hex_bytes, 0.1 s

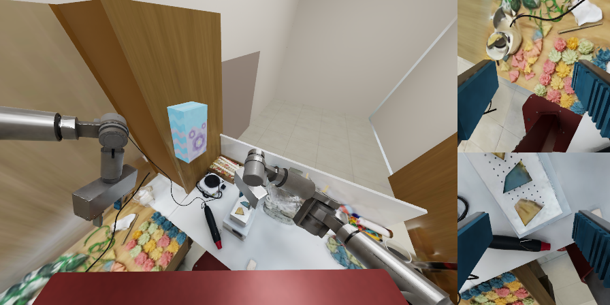R 88 577 269, 0 100 0, 53 0 -85, 62. L -396 452 163, -42 87 -26, 15 35 92, 57. Base. Camera 855, 1 70 72, 100 -1 0

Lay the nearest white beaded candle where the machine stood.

8008008008008008002818008008008008008003ED7FD7E07E2
